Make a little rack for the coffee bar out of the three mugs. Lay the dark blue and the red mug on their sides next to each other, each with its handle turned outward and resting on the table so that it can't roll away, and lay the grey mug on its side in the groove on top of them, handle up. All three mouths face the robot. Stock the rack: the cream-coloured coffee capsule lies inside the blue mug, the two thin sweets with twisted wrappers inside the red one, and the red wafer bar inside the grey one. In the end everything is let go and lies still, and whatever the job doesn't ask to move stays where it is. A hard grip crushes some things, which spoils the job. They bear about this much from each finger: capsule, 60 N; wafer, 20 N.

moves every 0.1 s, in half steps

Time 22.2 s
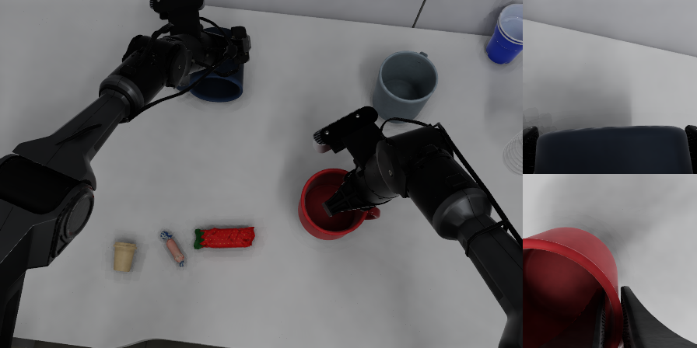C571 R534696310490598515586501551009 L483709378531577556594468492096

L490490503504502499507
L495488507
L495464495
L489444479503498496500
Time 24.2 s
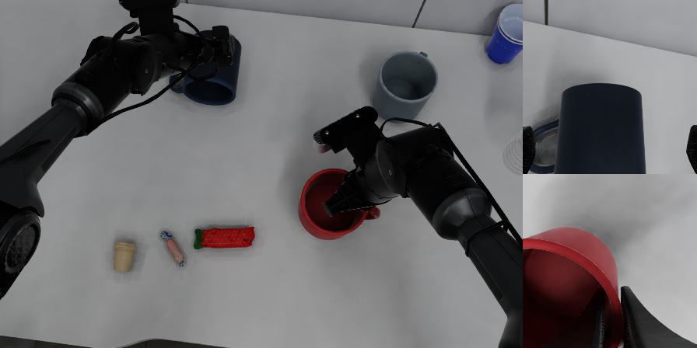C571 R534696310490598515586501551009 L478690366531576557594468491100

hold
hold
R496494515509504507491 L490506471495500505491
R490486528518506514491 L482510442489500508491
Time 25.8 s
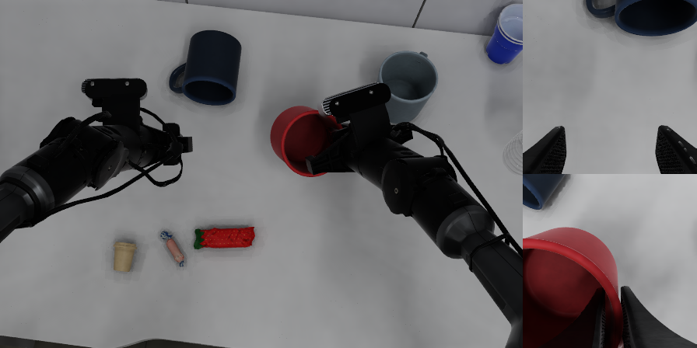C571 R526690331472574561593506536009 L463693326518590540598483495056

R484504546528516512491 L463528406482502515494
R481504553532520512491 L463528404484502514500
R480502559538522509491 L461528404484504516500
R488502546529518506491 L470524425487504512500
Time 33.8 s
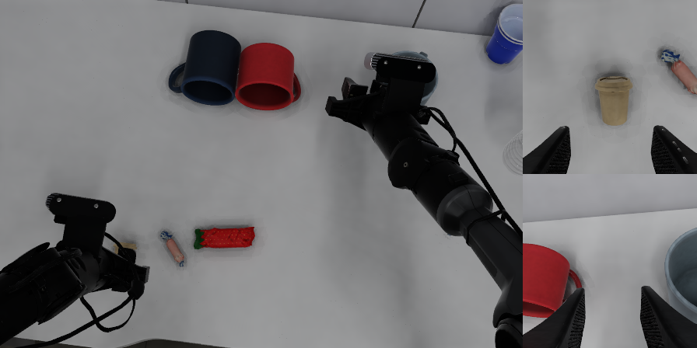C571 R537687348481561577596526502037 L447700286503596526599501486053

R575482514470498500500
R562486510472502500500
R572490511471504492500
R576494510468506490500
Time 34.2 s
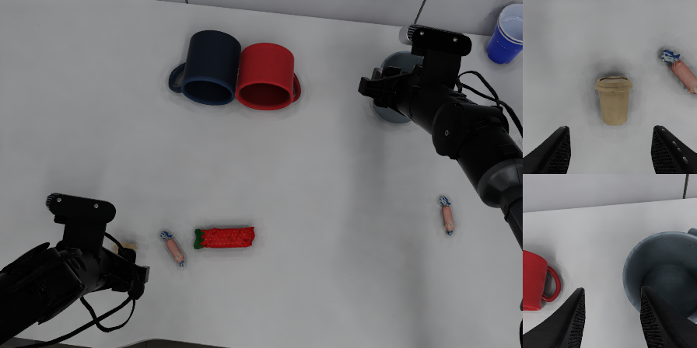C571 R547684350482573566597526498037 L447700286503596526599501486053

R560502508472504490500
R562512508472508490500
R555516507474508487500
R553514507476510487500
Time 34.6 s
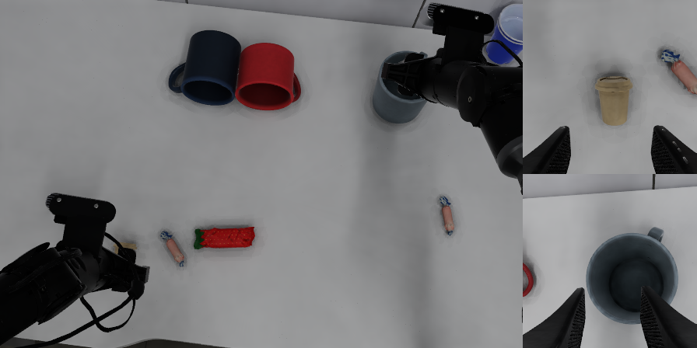C571 R556684351488582556598519493037 L447700286503596526599501486052

R543512504483508490500
R539512505485508490500
R533512506487508492500
R533512506489510491500
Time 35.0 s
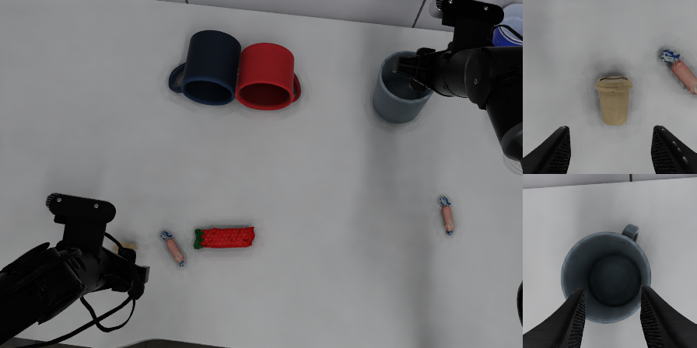C571 R560684351494587549599513489037 L447700286503596526599501486052

R531512506489510491500
R531510506489508491500
R531510504489508493500
R531510504491508493500
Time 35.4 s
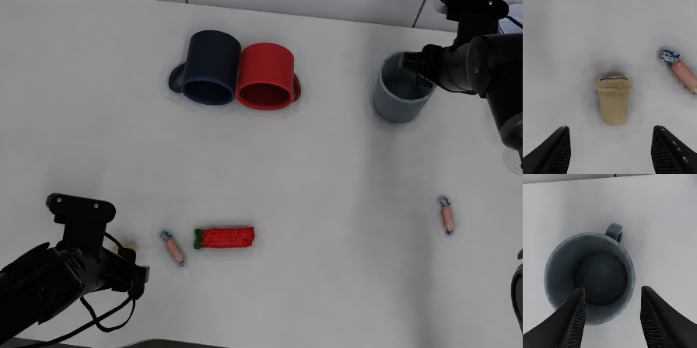C571 R563685352499590545599509486037 L447700286503596526599501486052

R525510505493508495500
R519508504496506497500
R512508502
R510508503
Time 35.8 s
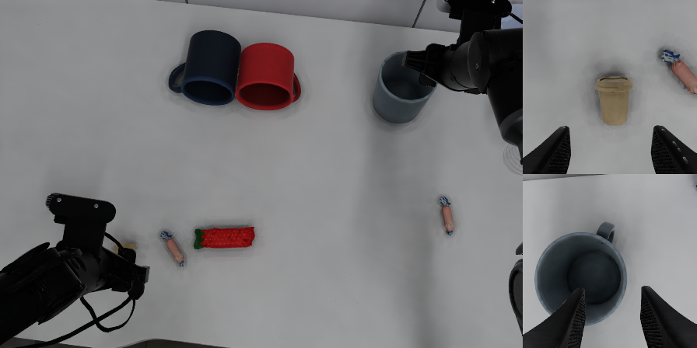C571 R565685352501590543599507484037 L447700286503596526599501486052

R511506505
R511506505
R510506503
R506504501
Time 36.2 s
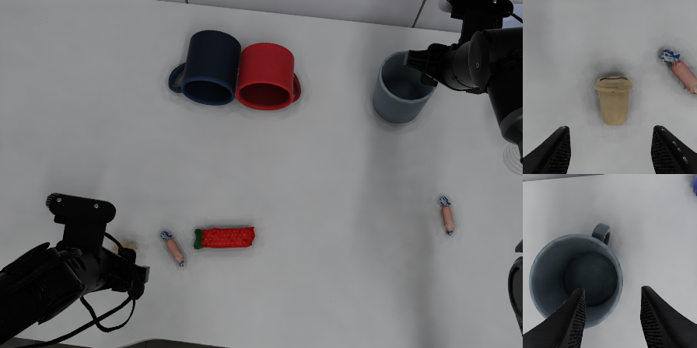C571 R566686352502591542598506483037 L447700286503596526599501486052

R504502501
hold
hold
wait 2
R501528506
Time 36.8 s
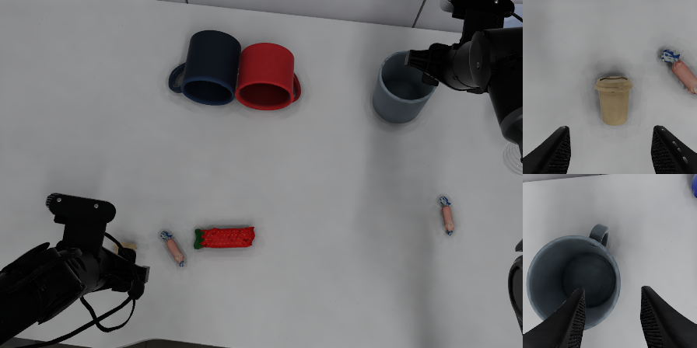C571 R566686352502591542598506483037 L447700286503596526599501486052

R504558514
R504566518
R502574518500498498500
R502574518
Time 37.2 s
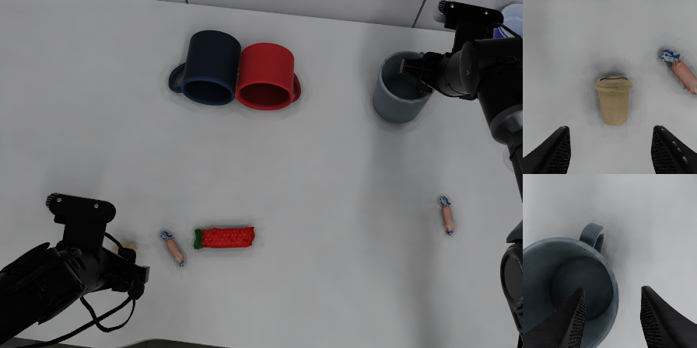C571 R567696355502591541598506483037 L447700286503596526599501486052

R500550512
R499528508
R501514504
R501506504
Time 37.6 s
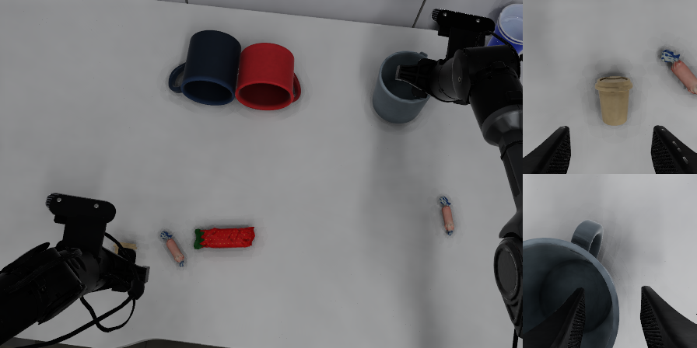C571 R567701356502591541598505483037 L447700286503596526599501486052

R501504504
R500506502
R498504502
R498504502
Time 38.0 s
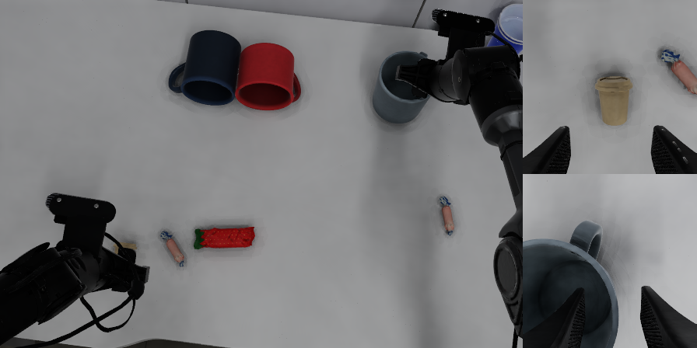C571 R567702356502591541598505483037 L447700286503596526599501486052

R498504502
R498504500502500500489
R500504500500500500489
R500502498500500500468
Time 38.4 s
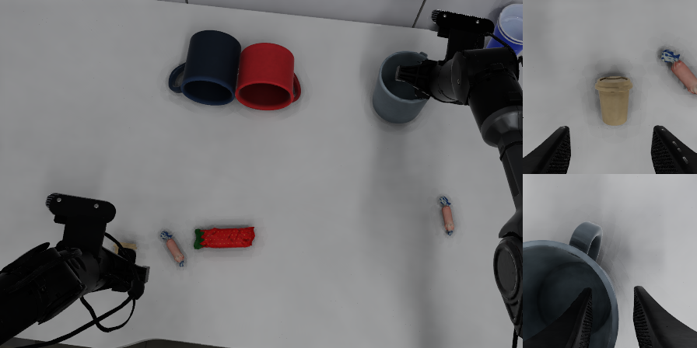C571 R567702356502591542598505483019 L447700286503596526599501486052

R498500500500500500473
R500500500500500500488
R500500498498500500491
R500488498498500500491
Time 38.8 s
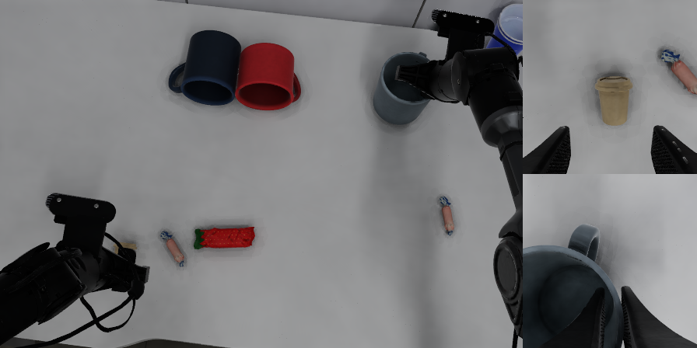C571 R567702356502591542598505483010 L447700286503596526599501486052

R498476498500500500491
R499444496
R500412498
R498416502
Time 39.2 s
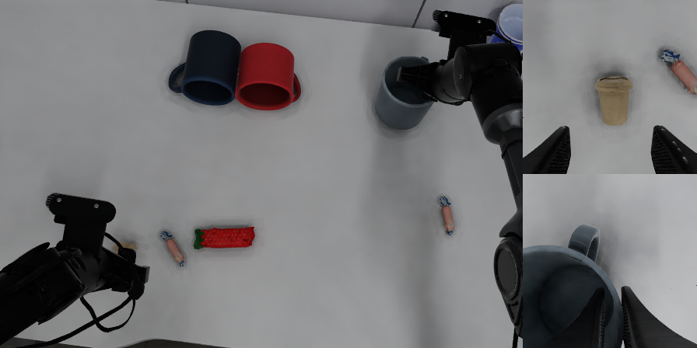C571 R568700354503593537598504482010 L447700286503596526599501486052

R497426510508500503491
R496440515510498503491
R496454513510498503491
R496458513510500503491
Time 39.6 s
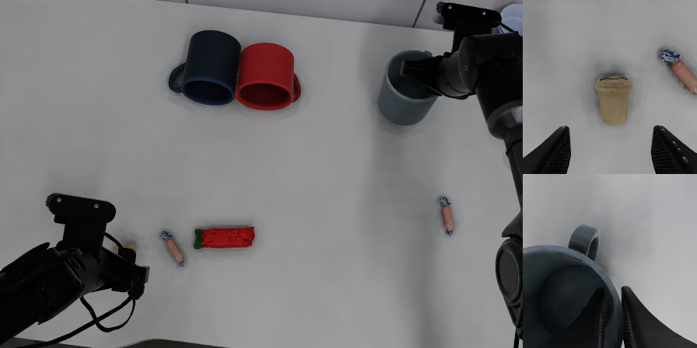C571 R568697354503593537598503483010 L447700286503596526599501486052

R496458513510500503491
R498462512510500503491
R497470508508500501491
R499484506
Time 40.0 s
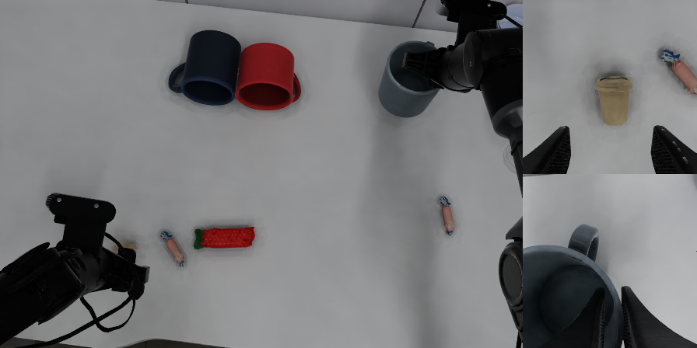C571 R567692355502591541598505483010 L447700286503596526599501486052

R499496504
hold
hold
hold
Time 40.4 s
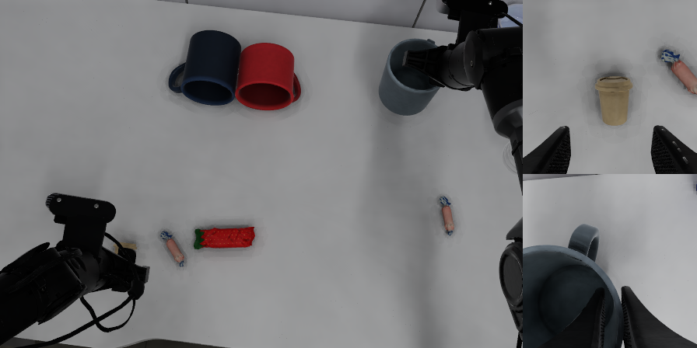C571 R567692356502591541598505483010 L447700286503596526599501486052

hold
hold
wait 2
R478482503511488505491 L501524506
R454462506523478509491 L503550510
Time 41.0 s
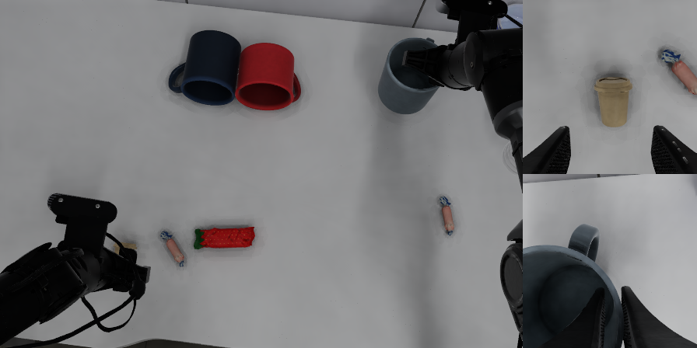C571 R566691356501590544599506486010 L447702286503596526599501485052

R434448507534470510491 L502564512
R423440510538470509491 L502566514
R419438511541472507491 L502560514
R418440509541474507491 L502554512
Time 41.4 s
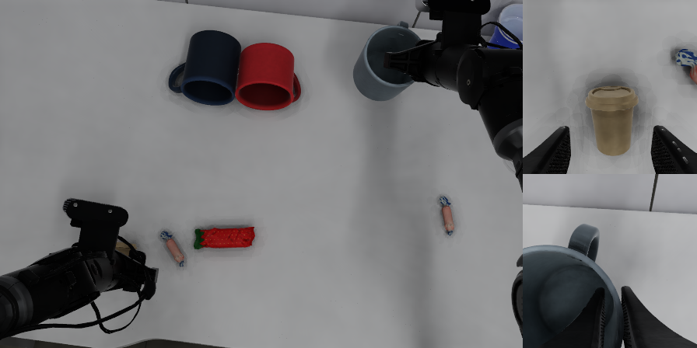C571 R555682357488579560599512504010 L448713288503597526599501485052

R444458505529482504491 L501534508
R444458507531486502491 L499516504
R439454508534486502491 L498504502
R454460506529490502491 L496502503
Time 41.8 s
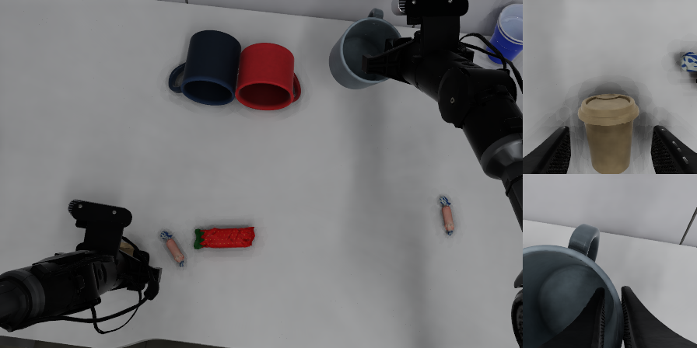C571 R545676359481568571598512516010 L448715288504596527599500485052

R444454507532490500491 L494506501
R436450506538490499491 L496508503
R450458507532494500491 L496506503
R442456508536494497491 L498504500
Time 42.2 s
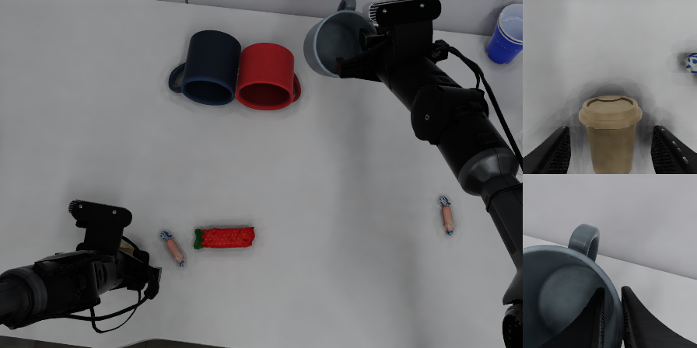C571 R536671360476555580597507524010 L448716289504596526599500485052

R435454509538496495491
R451462509532498496491
R442462508535500493491
R435468509537504491491 L496502501
